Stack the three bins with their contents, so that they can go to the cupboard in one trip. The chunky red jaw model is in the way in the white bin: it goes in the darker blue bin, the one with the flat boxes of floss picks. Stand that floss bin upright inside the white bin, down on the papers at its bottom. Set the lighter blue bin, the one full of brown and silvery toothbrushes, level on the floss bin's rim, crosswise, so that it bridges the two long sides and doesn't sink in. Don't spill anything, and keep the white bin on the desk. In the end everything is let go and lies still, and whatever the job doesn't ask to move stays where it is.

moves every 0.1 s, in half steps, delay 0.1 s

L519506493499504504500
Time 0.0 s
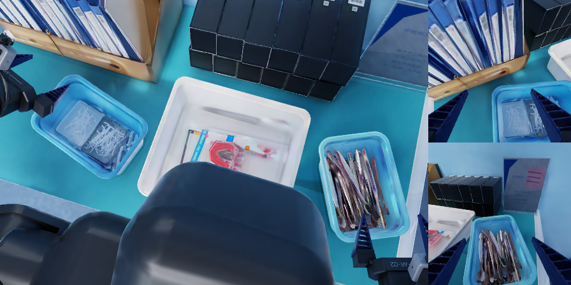C574 R581701273501524597600502499104e563643152 L415703348550557565578503437104e384676239

L535510485496510507500
L569518471493520514500
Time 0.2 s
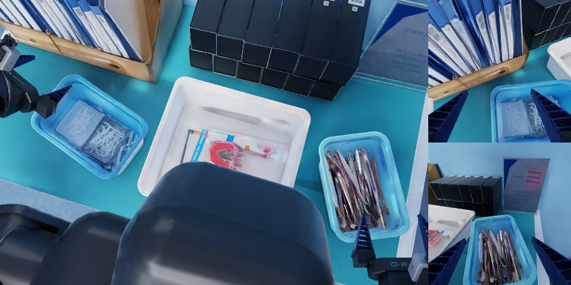C574 R581701273501524597600502499104e563643152 L419704347551559563576504435104e383675240

L591526461491528521500
L612528454489534523500
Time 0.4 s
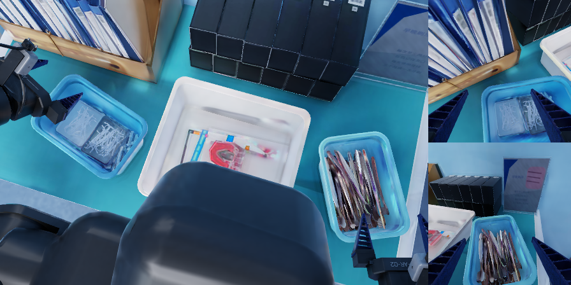C574 R581701273501524597600502499104e563643152 L428708343552565556569507428104e382674242

L615528456487534524500
L618528453487534524500
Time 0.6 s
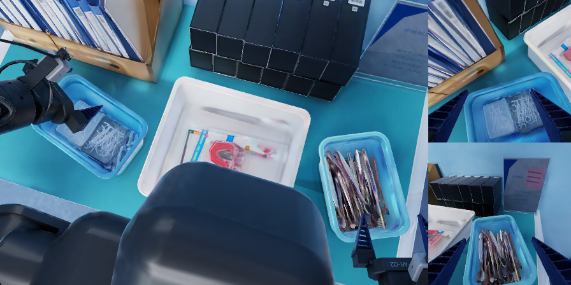C574 R581701273501524597600502499104e563643152 L439711338551572546559509420104e381673248

L616528453489534523500
L618528451489536523500
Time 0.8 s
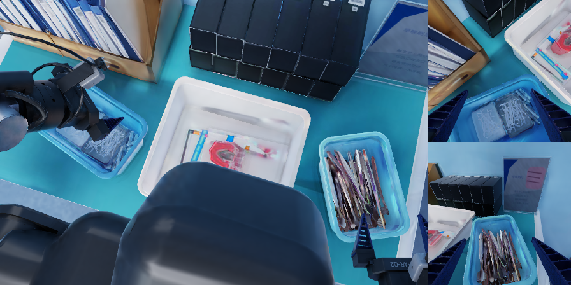C574 R581701273501524597600502499104e563643152 L451714333549579537549510413104e382673258

L616528453490536525500
L616526453490536525500
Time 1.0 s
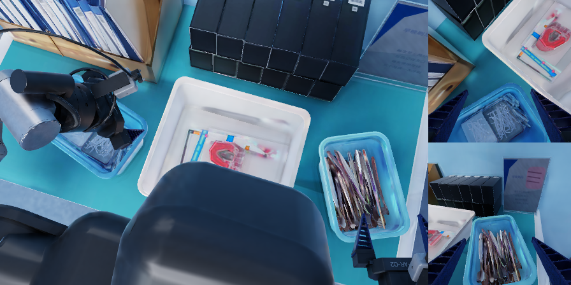C574 R581701273501524597600502499104e563643152 L463718329546585527537510408104e386674270

L616526453489536523500
L615528456489534523500
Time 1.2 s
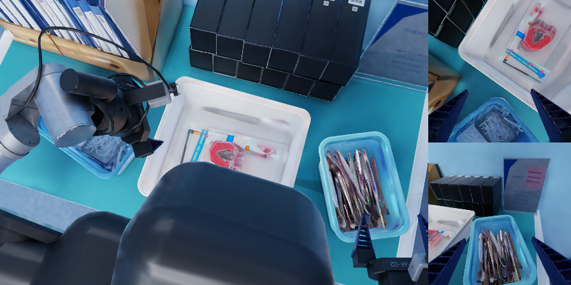C574 R581701273501524597600502499104e563643152 L475720323541590518524509403104e395676282

L613528456489534523500
L607526457489532523500e621486592
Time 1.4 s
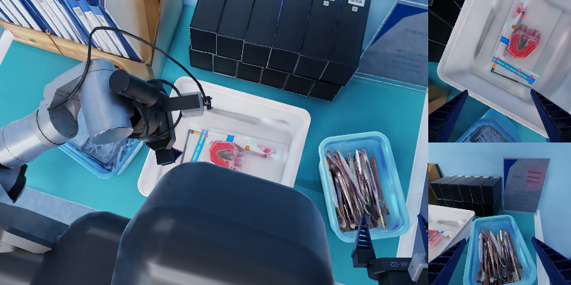C574 R581701273501524597600502499104e563643152 L486724319535593509511506401104e407677292

L602526461489530523500e623472581
L574520474492522518500
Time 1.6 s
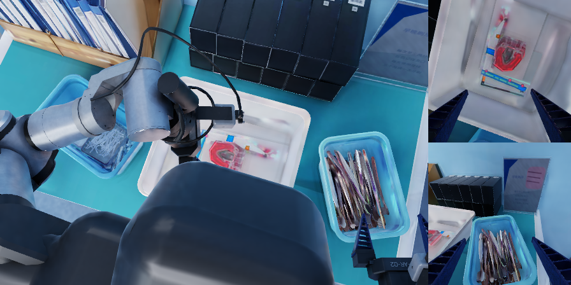C574 R581701273501524597600502499104e563643152 L497726314527596502499502400104e419676300

L549514480495514512500
L520508491498508507500e527484518
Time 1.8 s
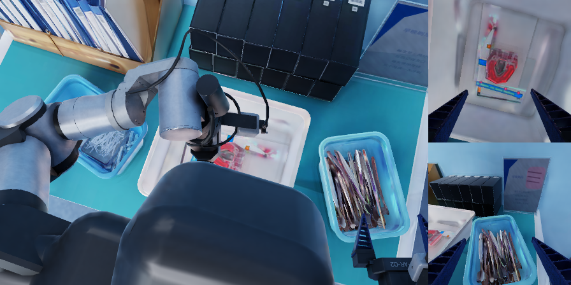C574 R581701273501524597600502499104e563643152 L503728312523597499494500400104e427674303

L505504497e503484514
L499502504
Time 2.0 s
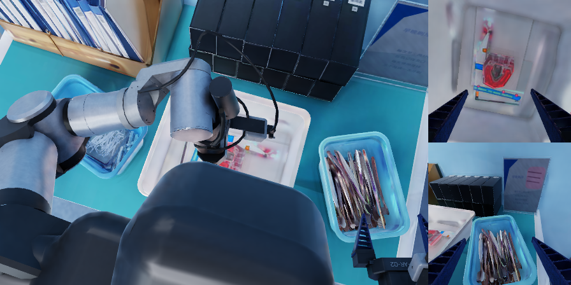C574 R581701273501524597600502499104e563643152 L504728312522597498492500400104e429673304

hold
hold
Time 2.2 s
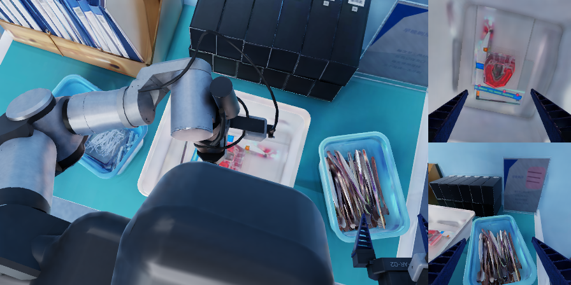C574 R581701273501524597600502499104e563643152 L503728312522598498492500400104e429673305

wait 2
L504516499500498500500
L510534500502496500500
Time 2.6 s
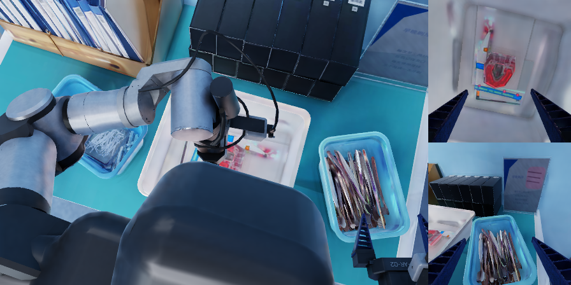C574 R581701273501524597600502499104e563643152 L504729312522597499493500400104e429674304

L513558495
L517572494498498500500e506512490
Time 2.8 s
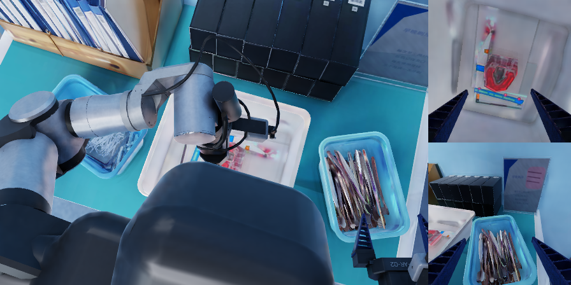C574 R581701273501524597600502499104e563643152 L506735312523597500494501400104e429675303

L515574494e508512490
L513570501
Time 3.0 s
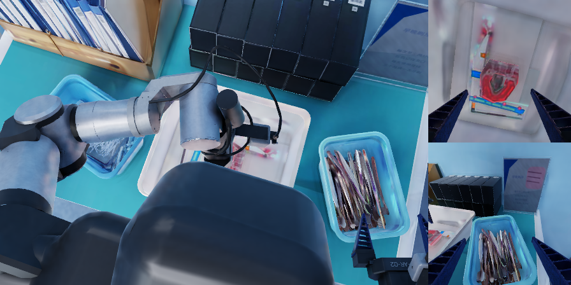C574 R581701273501524597600502499104e563643152 L508742312523597499495500400104e431677302

L509554496
L505540497
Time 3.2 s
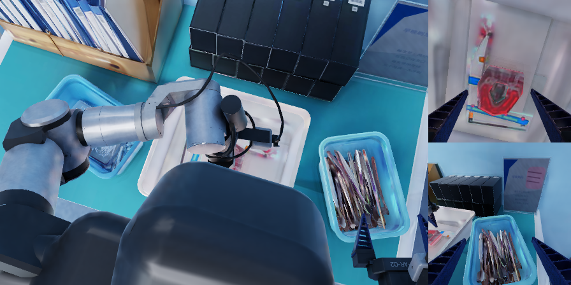C574 R581701273501524597600502499104e563643152 L509748312522597499495500400104e432678301

L504520499500500500460
L500508498500500500460
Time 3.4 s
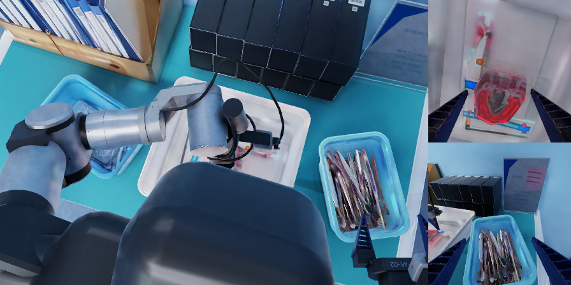C574 R581701273501524597600502499104e563643152 L509751312522597499495500400090e432679300

L500500498500500500460
L500500498500500500460
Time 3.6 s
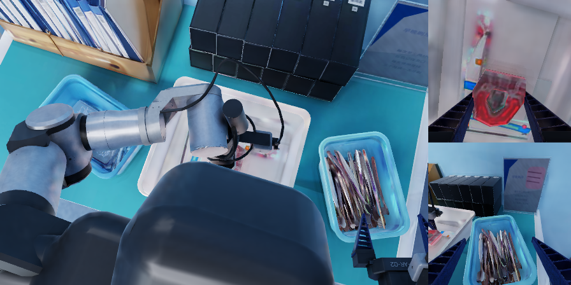C574 R581701273501524597600502499104e563643152 L509751312522597499495500400073e432679300

L500500498500500500460
L500500500500500500460
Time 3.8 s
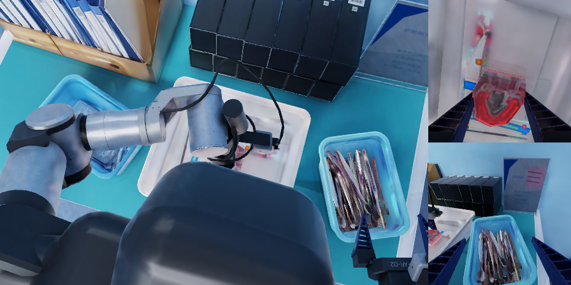C574 R581701273501524597600502499104e563643152 L509751311522597499495500400073e432679300

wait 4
L500484500
L500468500
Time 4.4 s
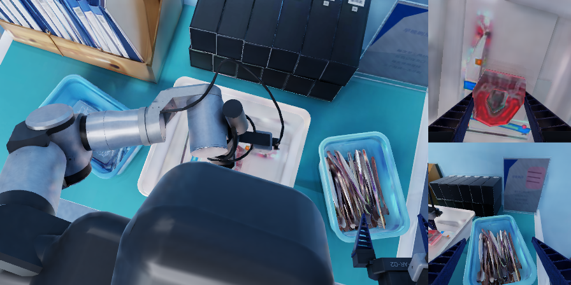C574 R581701273501524597600502499104e563643152 L509750311522598498495499400073e432679300

L503434503
L503412503
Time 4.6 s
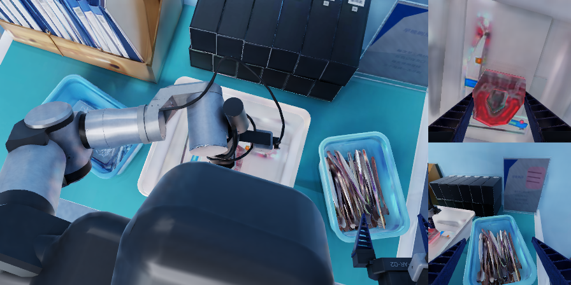C574 R581701273501524597600502499104e563643152 L508744311521598498496499400073e432677302

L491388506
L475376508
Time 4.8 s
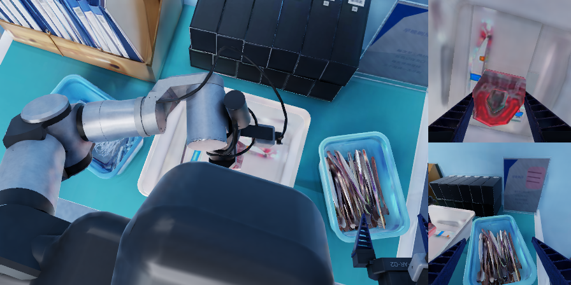C574 R581701273501524597600502499104e563643152 L507733311521598498496499400063e432673305

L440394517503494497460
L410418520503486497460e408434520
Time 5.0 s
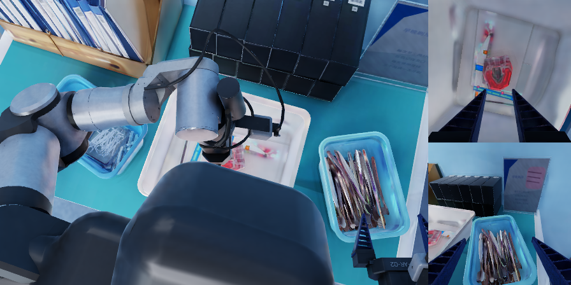C574 R581701273501524597600502499104e563643152 L502721312523597499497499400030e426668307

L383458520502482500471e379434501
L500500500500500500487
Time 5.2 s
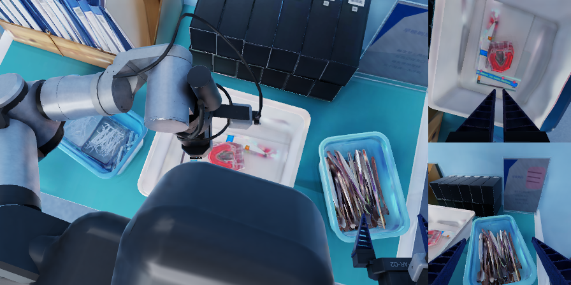C574 R581701273501524597600502499104e563643152 L490716314523597501504500400000e419664308

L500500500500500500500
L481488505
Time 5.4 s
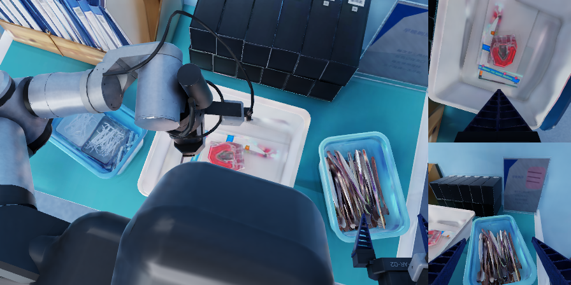C574 R581701273501524597600502499104e563643152 L493717313523597500502499400000e416662308

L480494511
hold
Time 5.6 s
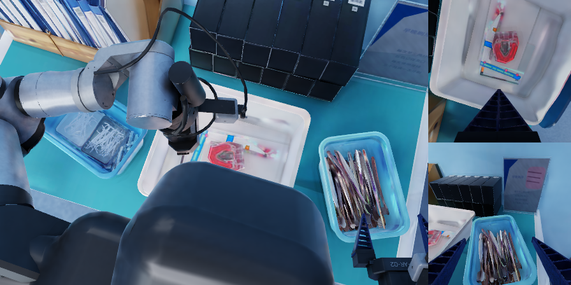C574 R581701273501524597600502499104e563643152 L490716315522597501504500400000e414661308

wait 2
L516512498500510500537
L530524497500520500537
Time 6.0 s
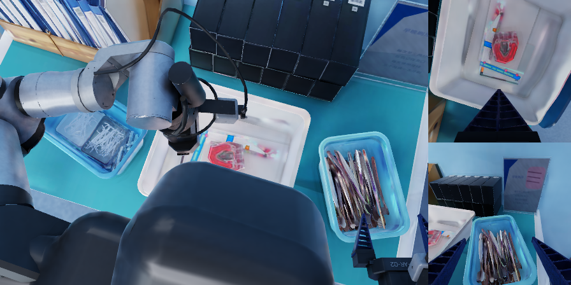C574 R581701273501524597600502499104e563643152 L491717314523597501501500400010e416662308

L549542496500532500540
L563554495500542500540e555502513
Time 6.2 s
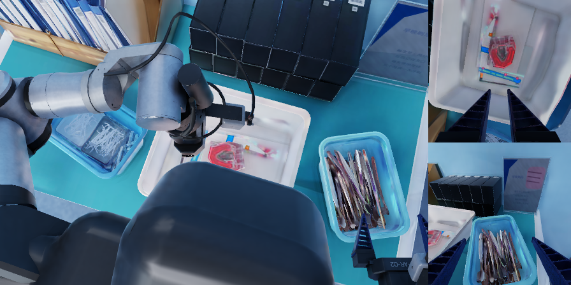C574 R581701273501524597600502499104e563643152 L496721314523597498489501401042e420663309

L552548495498534500540e548498513
L537534501500524502540
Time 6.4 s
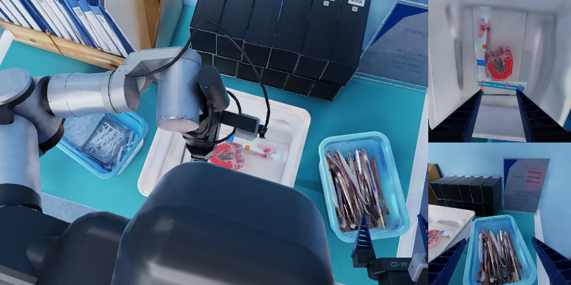C574 R581701273501524597600502499104e563643152 L502726313522597494475500403073e425663310

L519518502500510502530
L504504501500502500516
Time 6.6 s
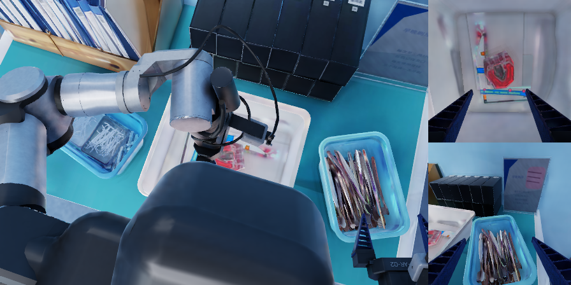C574 R581701273501524597600502499104e563643152 L505728313522597493470500404098e427664310

L499500502500500500505
hold
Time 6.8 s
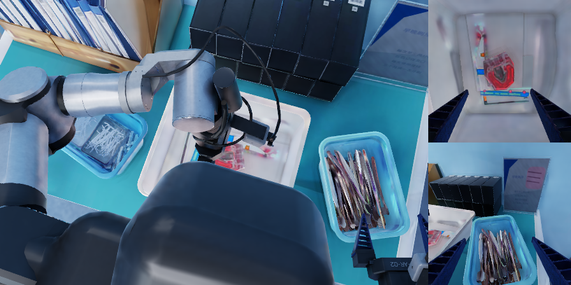C574 R581701273501524597600502499104e563643152 L505728313522597493470500404103e428664310

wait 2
L503520503500498500500
L505538503500496500500
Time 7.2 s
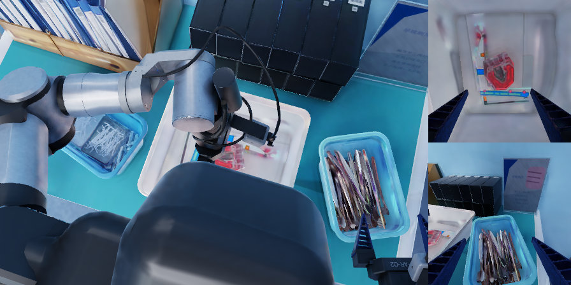C574 R581701273501524597600502499104e563643152 L505730314522597494471500404103e428665310

L509560496
L513570495
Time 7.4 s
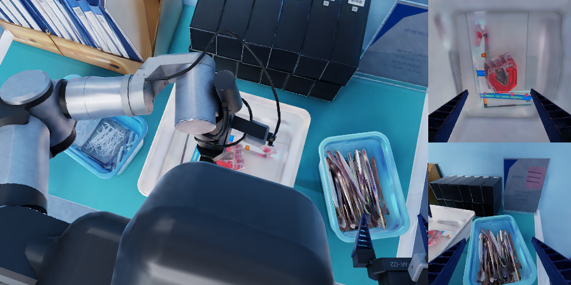C574 R581701273501524597600502499104e563643152 L506735314522597494472500404103e429667309

L513574493
L513574493
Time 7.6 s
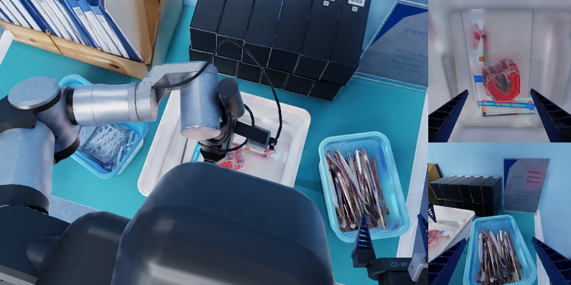C574 R581701273501524597600502499104e563643152 L508743313522597494472500404103e430670307

L511558493
L507542494
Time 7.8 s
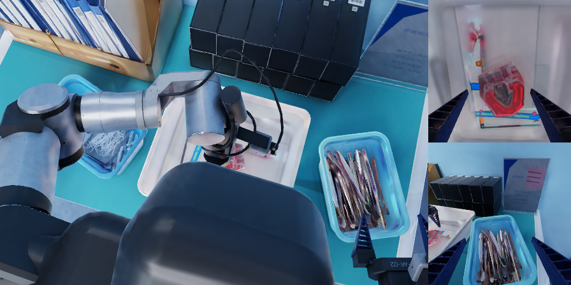C574 R581701273501524597600502499104e563643152 L509749312522597493472500404103e432672306

L505520497500500502460
L501508496500500502460
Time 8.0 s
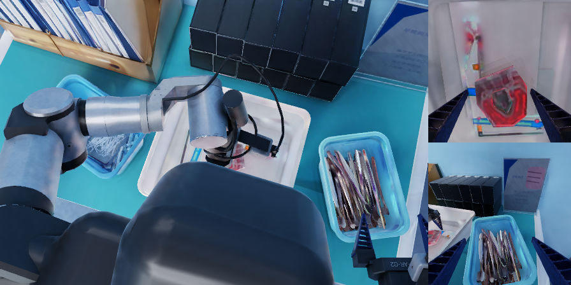C574 R581701273501524597600502499104e563643152 L509752312522597493472500404090e433673305

L500500500500500500460
L500500500500500500460
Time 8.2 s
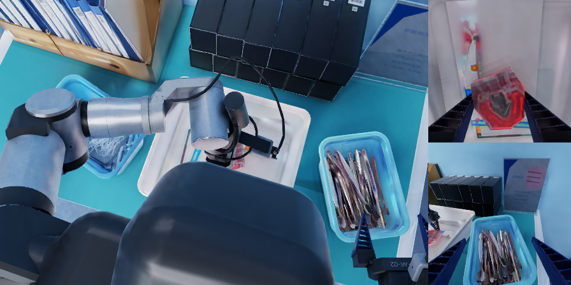C574 R581701273501524597600502499104e563643152 L509752312521597494472500404068e433674305

L500500500500500500460
L500500500500500500460
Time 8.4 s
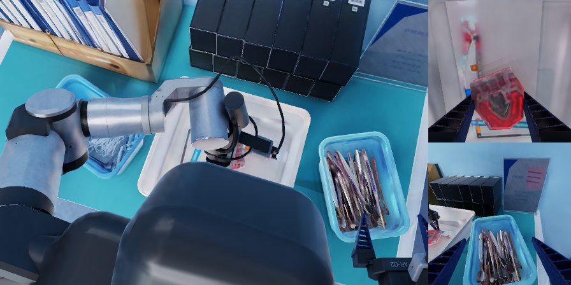C574 R581701273501524597600502499104e563643152 L509752312521597494472500404068e433674305

L500500500500500500460
hold
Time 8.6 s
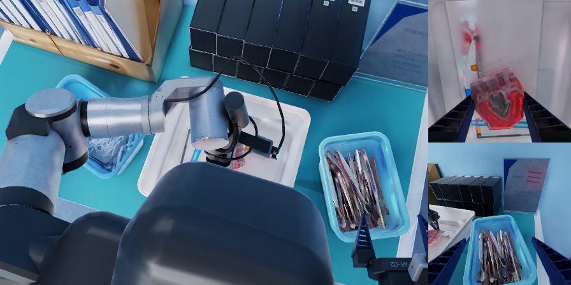C574 R581701273501524597600502499104e563643152 L509752312521597494472500404068e433673305

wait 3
L500484500
L500468500
L502434501
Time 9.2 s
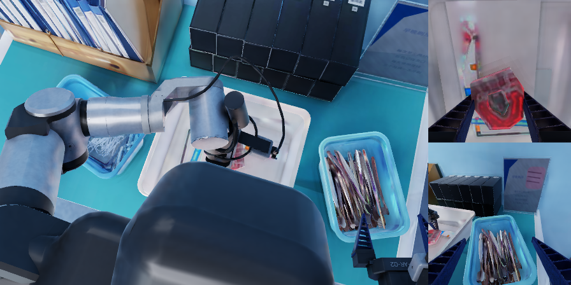C574 R581701273501524597600502499104e563643152 L509749312521598493472499404068e433672306

L502410501
L491388506
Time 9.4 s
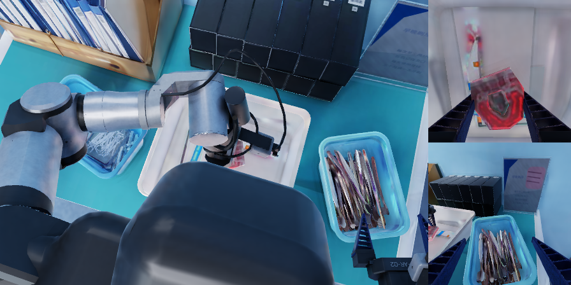C574 R581701273501524597600502499104e563643152 L509740312521598493472499404068e432669308

L475376506
L439394513504484499490
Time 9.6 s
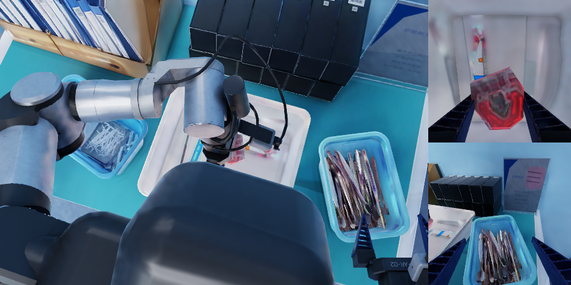C574 R581701273501524597600502499104e563643152 L506728312521598493473499404068e429664310

L408418518504470499490
L381458519502466500490
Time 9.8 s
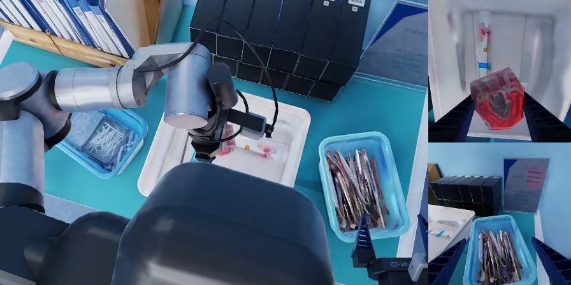C574 R581701273501524597600502499104e563643152 L496719314521598496484500401068e420660310

L375484520501464498490
L368500516500464500490
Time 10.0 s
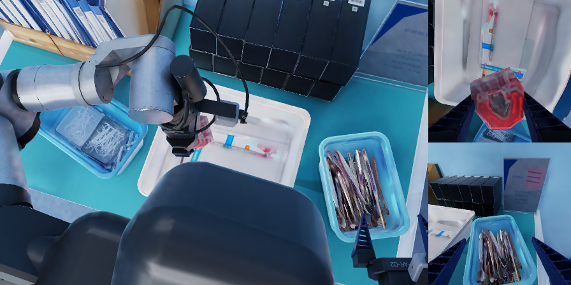C574 R581701273501524597600502499104e563643152 L483717317522597500498501400068e407656307

L368502518500466500490
L368506516500466500490
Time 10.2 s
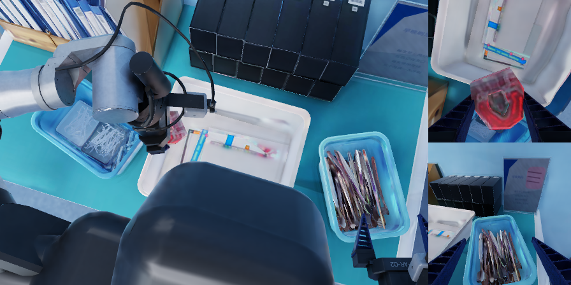C574 R581701273501524597600502499104e563643152 L469717319522597503511501401068e394651300

L366508518500464500490
L380510515498468500490
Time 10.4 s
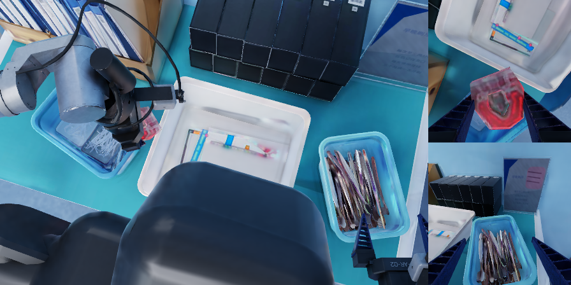C574 R581701273501524597600502499104e563643152 L455718321522597506524501403068e384644292

L394512513498472500490
L424510510500480500490
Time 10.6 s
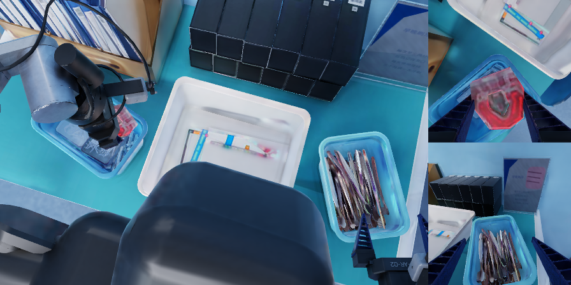C574 R581701273501524597600502499104e563643152 L444719322522597508534500406068e378636285

L444508507500486502490
L474504502500494500490
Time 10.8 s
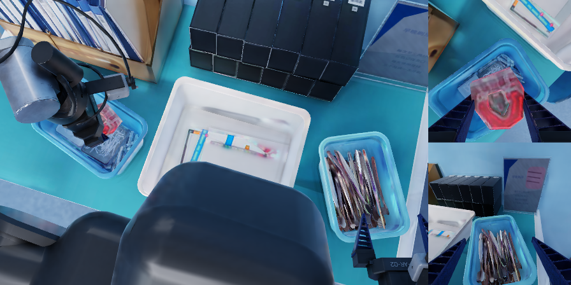C574 R581701273501524597600502499104e563643152 L438720323521597509539500408068e376630282

L492500500
hold
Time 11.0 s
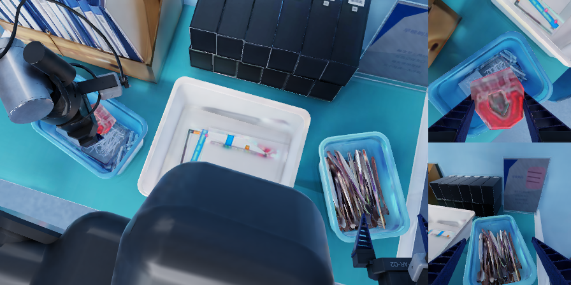C574 R581701273501524597600502499104e563643152 L437720323521597509539500408068e375629281

Le500510500
Le500510500
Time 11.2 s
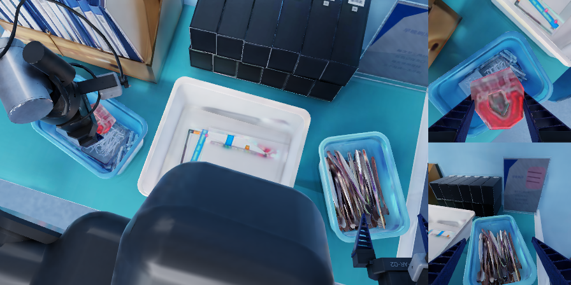C574 R581701273501524597600502499104e563643152 L437720324521597509540500408068e375629281

hold
hold
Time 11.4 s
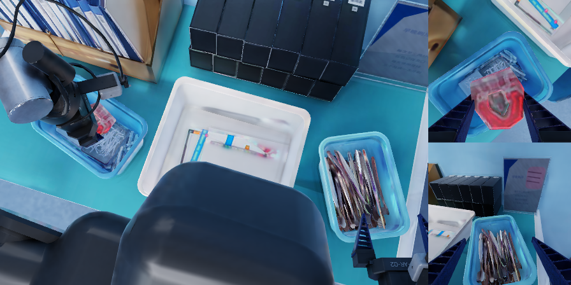C574 R581701273501524597600502499104e563643152 L437720323521597509539500408068e375629281

hold
hold
L499518502
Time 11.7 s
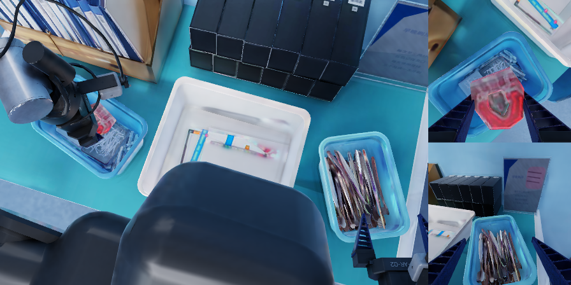C574 R581701273501524597600502499104e563643152 L437720323521597509539500408068e375630281

L499534504499500502490
L500558502
